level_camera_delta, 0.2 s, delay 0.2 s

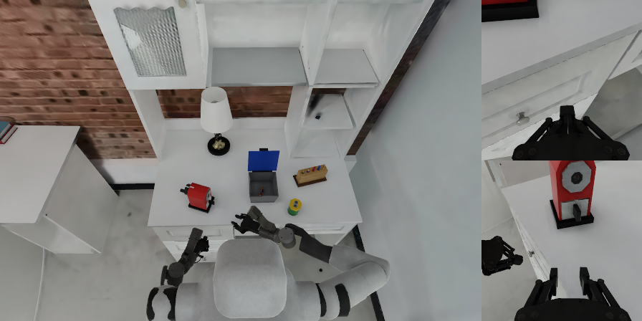R -13 1143 463, -81 37 46, 50 2 86, 29. L -157 1251 415, 33 57 75, 91 0 -41, 0. Camera 1195, 1 82 57, 100 -1 0

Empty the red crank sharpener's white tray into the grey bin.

R466484544502485501501 L499502499499500500500
